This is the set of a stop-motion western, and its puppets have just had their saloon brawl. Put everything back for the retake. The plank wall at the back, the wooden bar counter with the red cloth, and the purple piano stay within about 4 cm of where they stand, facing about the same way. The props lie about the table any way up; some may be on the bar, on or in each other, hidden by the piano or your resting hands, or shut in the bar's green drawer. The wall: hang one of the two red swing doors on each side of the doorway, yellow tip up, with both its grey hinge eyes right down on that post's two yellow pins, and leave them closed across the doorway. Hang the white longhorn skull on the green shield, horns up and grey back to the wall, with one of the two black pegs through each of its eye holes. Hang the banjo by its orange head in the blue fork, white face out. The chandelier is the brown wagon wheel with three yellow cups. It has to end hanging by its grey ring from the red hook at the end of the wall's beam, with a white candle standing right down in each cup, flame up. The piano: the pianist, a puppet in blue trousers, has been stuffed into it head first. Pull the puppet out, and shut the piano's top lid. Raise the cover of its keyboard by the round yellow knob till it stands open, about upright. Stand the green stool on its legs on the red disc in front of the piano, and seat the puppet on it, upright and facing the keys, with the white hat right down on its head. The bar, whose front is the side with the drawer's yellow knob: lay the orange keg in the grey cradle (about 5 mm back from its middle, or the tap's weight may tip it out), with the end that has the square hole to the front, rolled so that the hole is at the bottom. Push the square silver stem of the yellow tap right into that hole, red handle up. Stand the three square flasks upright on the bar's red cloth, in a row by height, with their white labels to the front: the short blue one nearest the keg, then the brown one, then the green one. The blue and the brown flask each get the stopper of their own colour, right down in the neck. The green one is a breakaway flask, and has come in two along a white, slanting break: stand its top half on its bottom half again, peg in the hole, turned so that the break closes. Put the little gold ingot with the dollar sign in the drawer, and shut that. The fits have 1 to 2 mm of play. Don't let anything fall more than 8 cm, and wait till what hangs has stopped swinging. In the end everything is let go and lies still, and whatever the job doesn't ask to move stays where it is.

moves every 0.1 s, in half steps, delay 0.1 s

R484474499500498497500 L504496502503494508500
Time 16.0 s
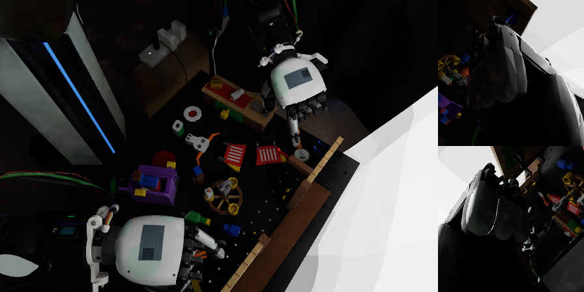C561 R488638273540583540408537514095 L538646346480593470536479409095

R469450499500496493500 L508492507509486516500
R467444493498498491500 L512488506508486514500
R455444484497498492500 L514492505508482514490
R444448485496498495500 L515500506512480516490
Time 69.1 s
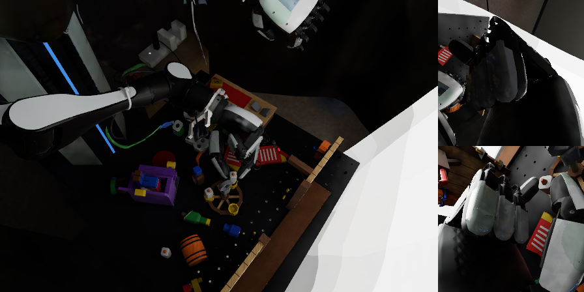C561 R510656318498578437401506510015 L534616379499600500581501441022

R500512500
R501512502
R501514502
R501514502
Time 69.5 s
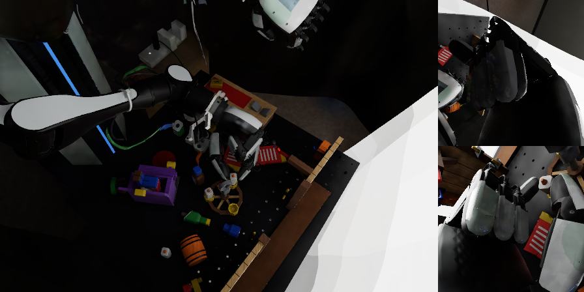C561 R510657318498578437401506510015 L534616379499600500581501441022

R500512503
R498510501
R498504501
hold
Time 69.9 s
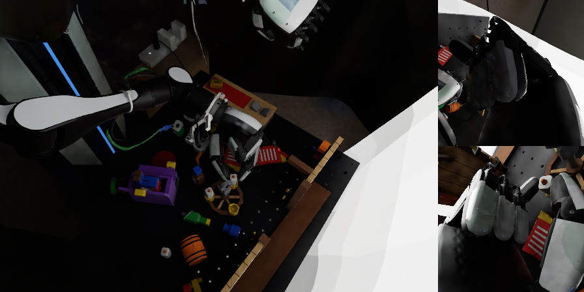C561 R510659318498578437401506510015 L534616379499600500581501441022

hold
R500502500500500500517
R501502502500500500517
R500502500500500500514
R501502502502498499509
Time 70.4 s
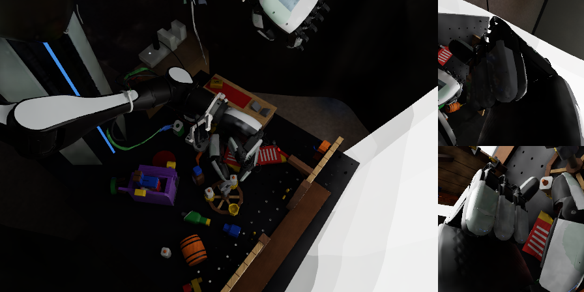C561 R510659318498578437401506510018 L534616379499600500581501441022

R498502501502500499507
R498502501500500500505
R500502500500500500505
R500502500500500500505
R500500500500500500505
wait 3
R499478506
R497458510
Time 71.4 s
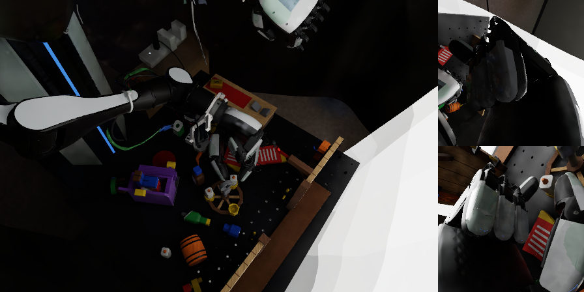C561 R510659319498578437401506510022 L534616379499600500581501441022

R513442530508496501507
R528436544517492500507
R545454549529488498517
R552476549534486499516
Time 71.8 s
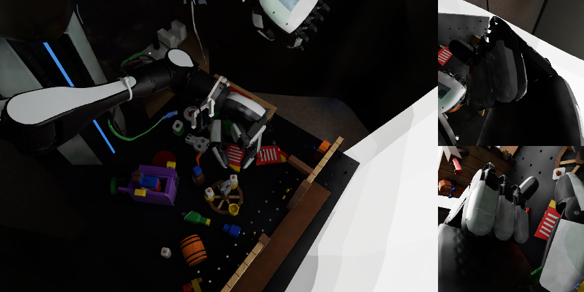C561 R512651325498583444400503507025 L534616379499600500581501441022

R554492545536484501522
R555500539534484502518
R552506536534486502523
R547508529531488501519
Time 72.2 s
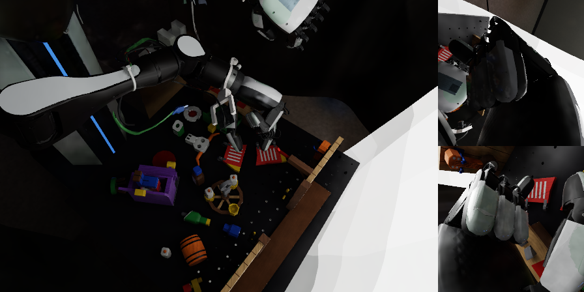C561 R521651334501594466400500497041 L534616379499600500581501441022

R537504519520492500514
R529510515514494499513
R521518514513496500511
R514520512511496502509
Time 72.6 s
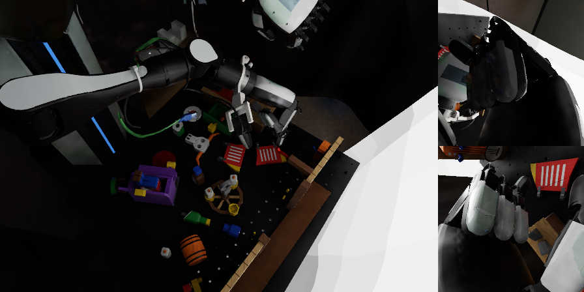C561 R529653338502598481400501492055 L534616379499600500581501441022

R512516509508496501507
R509516508507496502505
R508514507506498501505
R508514507506498501500
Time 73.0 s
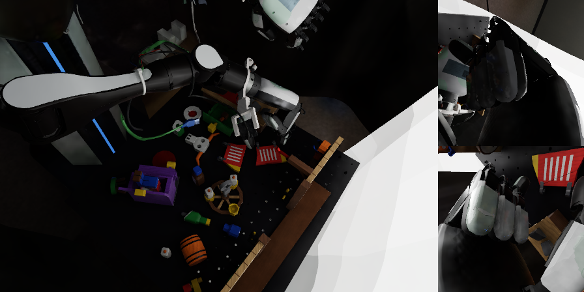C561 R530656339502599485401500490057 L534616379499600500581501441022

R509514508506498501500
R508510507506498501500
R504506505
hold
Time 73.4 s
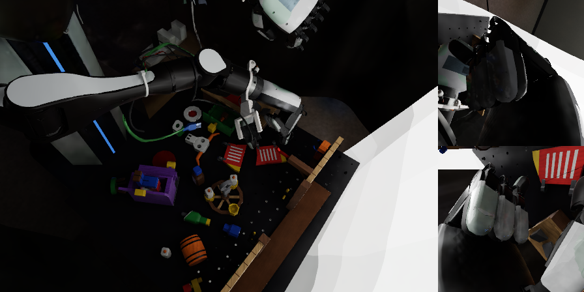C561 R532658340502599489401500489058 L534616379499600500581501441022

hold
hold
R502514499
R502524496497500500500
R499528496
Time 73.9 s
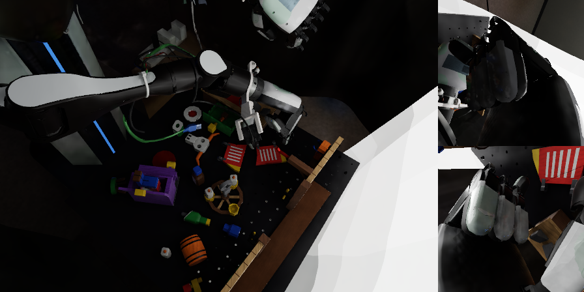C561 R532659340502599489401501488058 L534616379499600500581501441022

R499524498
R501518502
R500516500
R500514500
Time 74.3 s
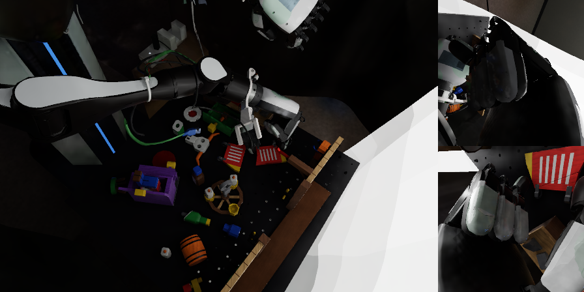C561 R532663340502599488401500489058 L534616379499600500581501441022

R500514500
R500514500
R499510498
R499506498
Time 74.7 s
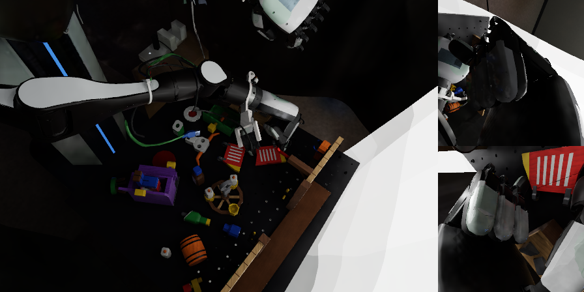C561 R532666340502599488401500488058 L534616379499600500581501441022

hold
hold
R500500500500500500460
R500500500500500500460
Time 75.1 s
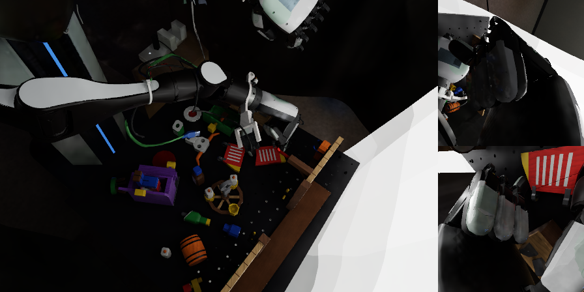C561 R532666340502599488401500488057 L534616379499600500581501441022

R500500500500500500460
R500500500500500500460
R500500500500500500460
hold
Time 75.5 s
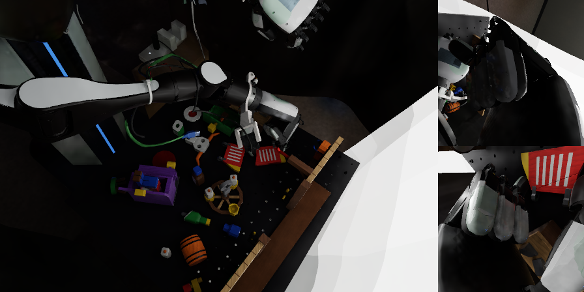C561 R532666340502599488401500488056 L534616379499600500581501441022

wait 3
R500478497
R499454496
R500460497
R505472494
R502490493
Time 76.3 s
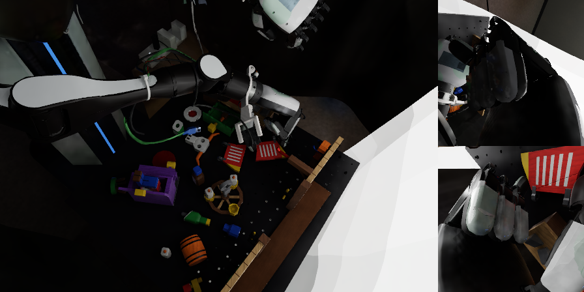C561 R532661340502599489401500488055 L534616379499600500581501441022

R499498496
hold
hold
R486472498487502492490 L494466485503502508500
R473444498478504487490 L487432470508504514500
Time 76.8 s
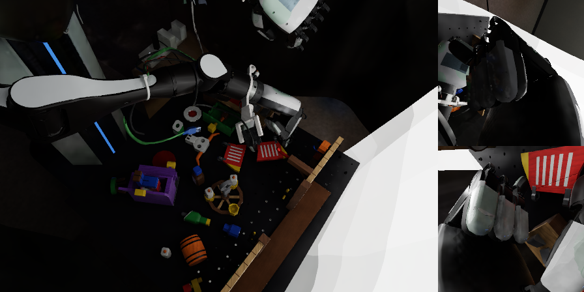C561 R532660339503599487401501488055 L533616379497600501581503441022

R464446502474504485490 L485430436506508518500
R462456503474504485490 L481448412504512522500
R470476503483502490490 L483468428505512516500
R468486501483502490490 L487484430508510517500
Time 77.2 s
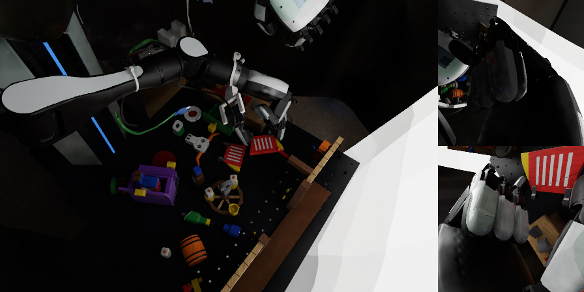C561 R526650339512594469401509490055 L531607371483598507577517438022

R465480497476504488490 L485496424511510522500
R470484497481504492490 L489498436510508517500
R471488505483502490490 L488502431510510517500
R471484502478502487490 L486510425510512520500
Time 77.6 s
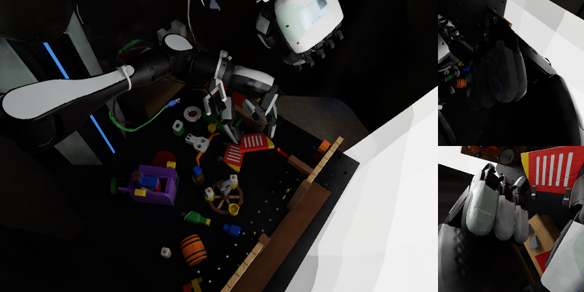C561 R520646338519588455402516490055 L529606359469594514569532435022

R472488503482502489490 L488510431508510517500
R471492505483502490490 L486514428509510518496
R468486501479504488490 L483520425511510522500
R472488503483504490490 L486518435509508518500
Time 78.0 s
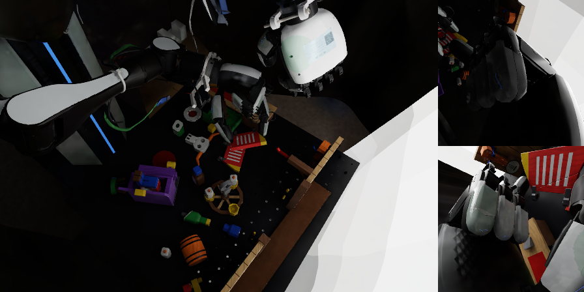C561 R516643337524579444403522490055 L527609349459589521561544434022

R471490505483502490490 L479520433509508518500
R468484504478502487490 L473526431511510522500
R472488503480502490490 L476526438509508518500
R471492505483502490490 L464530442509508518500
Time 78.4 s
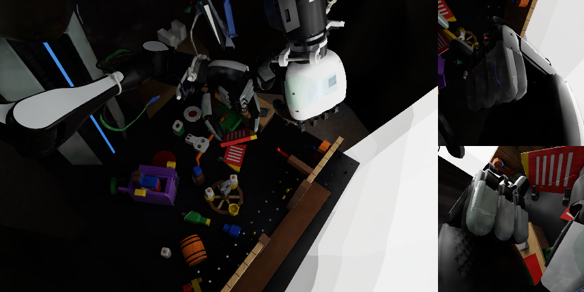C561 R510639337529567431405529488055 L524614337447579529549557434022

R472486503482502489490 L457534447510508520500
R474486502483504490490 L458538454512508519500
R484496502491502494490 L470524467508506511500
R492500503 L471522482505502506500
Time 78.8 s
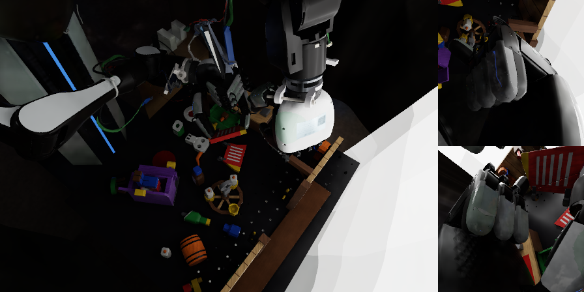C561 R506637337531557424407533486055 L519620330440572535539565434022

L470522490
L475524496502504503500
L481522502
L487518502
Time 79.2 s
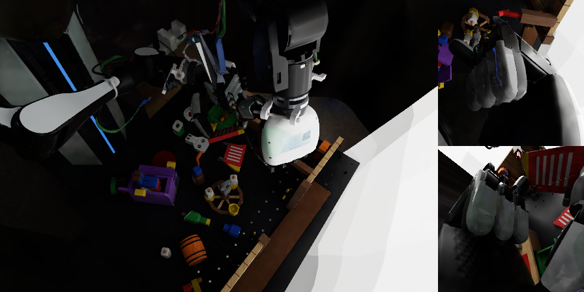C561 R505637337532557424407533486055 L513623328438569537536567435022

L488514501501502502500
L488514501
L488514501502500503500
L488514501
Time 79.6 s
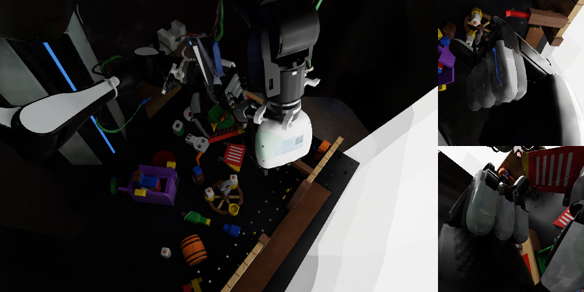C561 R505637337532557424407534486055 L511626328437568537535568435022

L491512502
L496506501
L497504500
hold
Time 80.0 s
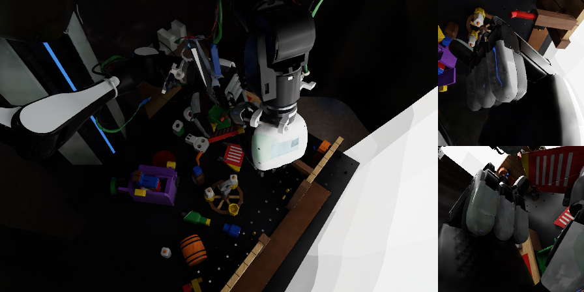C561 R505637337532557424407534486055 L511627328437568538535568436022

hold
L493512508
L488520511
L491524514
L492520513
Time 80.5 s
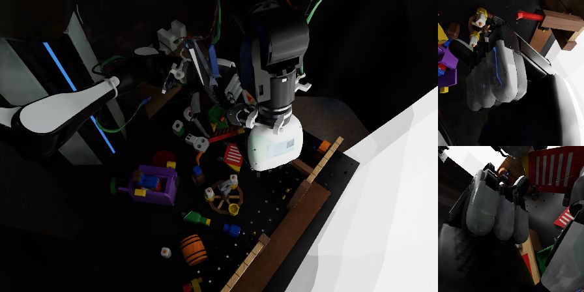C561 R505637337532557424407534486055 L509629329437568538534568435022

L494516512
L493514510
L494512509498500501500
L493512508
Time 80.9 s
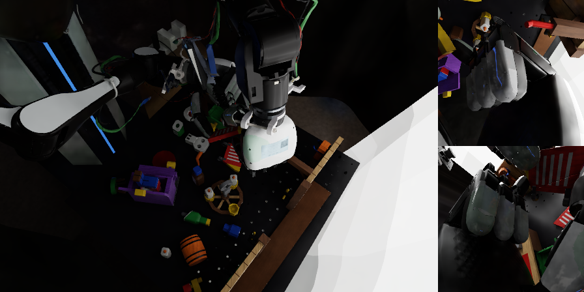C561 R505637337532557424407534486055 L507632330437568537534568435022

L493512508
L495508506
L498504504
hold
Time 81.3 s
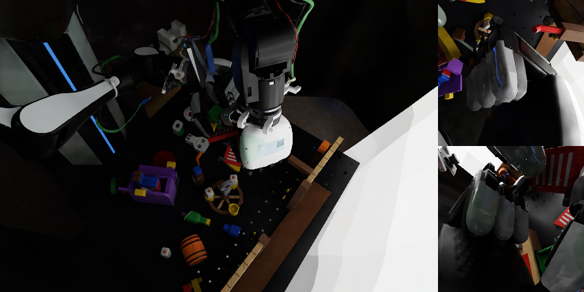C561 R505637337532557424407534486055 L506633331436567537534568435022

hold
hold
L500502500500500500480
L500502500500500500480
L500500500500500500489
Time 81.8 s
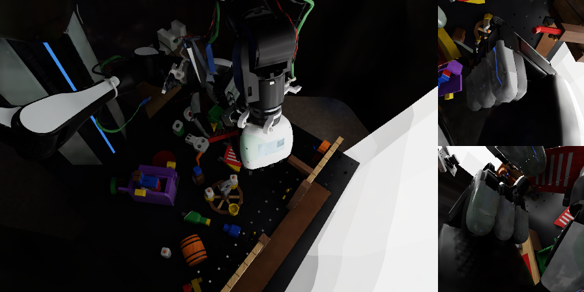C561 R505637337532556424407534486055 L506633331436568537534568435010

hold
hold
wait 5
R500500500500500500517
R500500500500500500517
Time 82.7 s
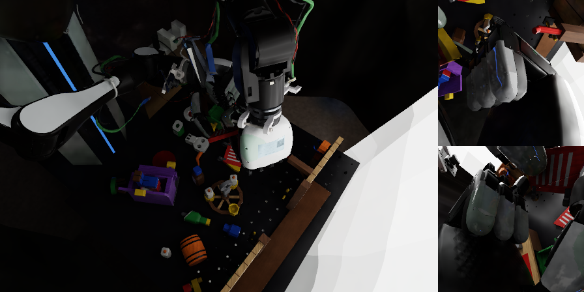C561 R505637337532556424407534486055 L506633331436567537534568435007

R500500500500500500514
R500500500500500500507
R500500500500500500506
R500500500500500500505
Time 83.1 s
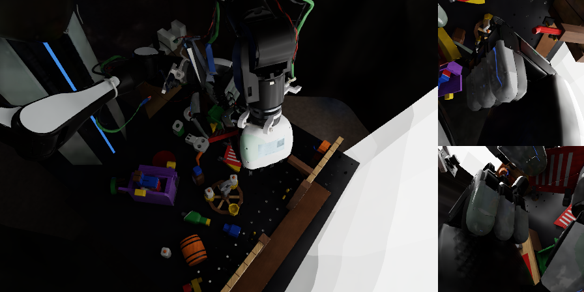C561 R505637337532556424407534486060 L506633331436568537534568435007

R500500500500500500505
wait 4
R493486518
R487472535
R482446536509488496500 L511470494488504494497
R481424527517476490500 L523440490475508486497
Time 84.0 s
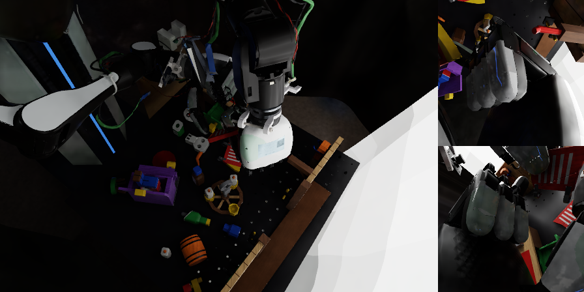C561 R503634341532557424407533485061 L506633331437568537534567435007

R472420493519474486500 L537440482470508480497
R464428459515478486500 L544456482472504479497
R464448449511486492500 L538476487480502483497
R460458437508490494500 L536482488482502486497
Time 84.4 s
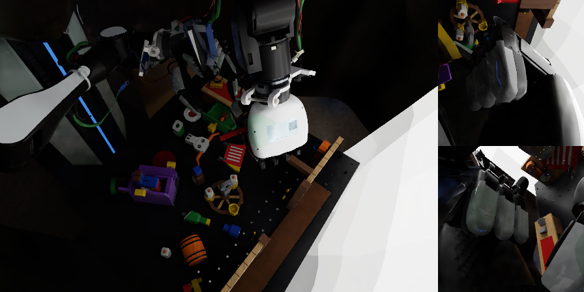C561 R499620343550562439414544474061 L513624328448581526539550423007

R458460434508490494500 L539482485482502483497
R457458433506490495500 L540482483481500482497
R454464422505496496500 L540484483481502482497
R451468419503498498500 L540486483481502482497
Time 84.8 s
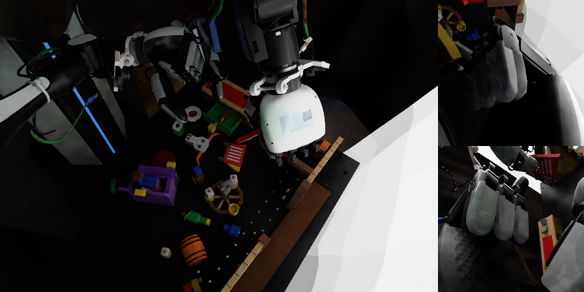C561 R491613333558564450419550470061 L521621324459590516543535417007

R453472418502500499500 L541486484483502480497
R452476416 L538486484483504480497
R450480415497506502500 L535488483484504482497
R450486415496506505500 L534490485486504481497
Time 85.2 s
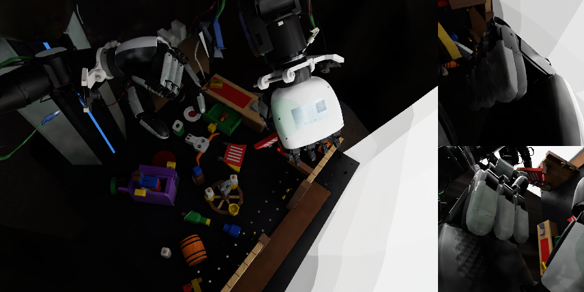C561 R484609323560565453420552469061 L528618321470595507545520413007

R450490415498508507500 L535488483486504481497
R449490413495510506500 L535488483486506481497
R450490415495510506500 L535488483486506478497
R449494416496510508500 L532488483486506478497
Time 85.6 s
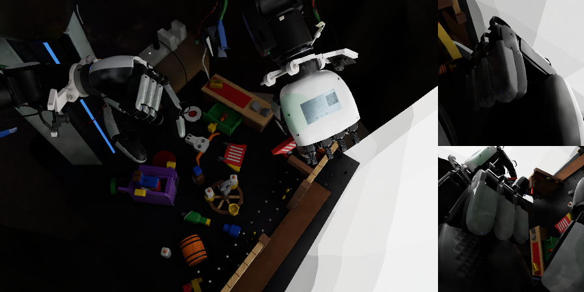C561 R477607310557567452418549471061 L535615318484599498544505410007

R448498414496512511500 L528490484487508480497
R448498414496512511500 L527490482487508480497
R449500416496514511500 L525490484489510478497
R448502414497514512500 L522490483490510480497
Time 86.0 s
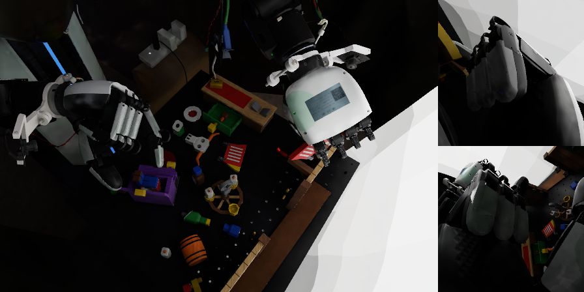C561 R469608298551570450414544474061 L541613314499599489539491409007

R449504416497514512500 L520490483490510480497
R464500439496512508500 L512494489495506486497
R464504439497512510500 L507496490495508486497
R461512439501510512500 L509494486492512483497
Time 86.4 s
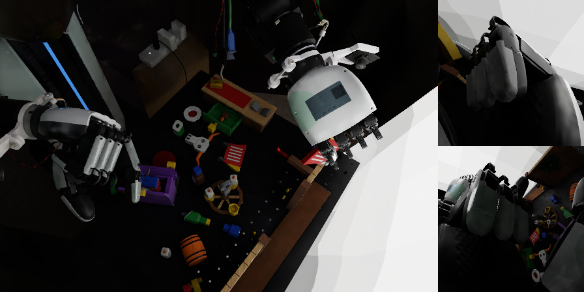C561 R461609286543574447410538480061 L545611311511598483532481407007

R454514429501512514500 L510492483490514480497
R451524425502514519500 L508492484492514479497
R451534429501512522500 L504494482493516478497
R460536440501508522500 L502496483493516480497
